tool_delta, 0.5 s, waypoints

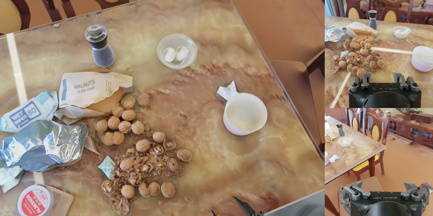R 768 463 502, -71 60 36, 44 -1 90, 102. L 141 611 20, -39 58 71, 87 -2 49, 55. Camera 757, 1 93 37, 100 -1 0

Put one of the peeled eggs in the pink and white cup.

L584567636515477445496
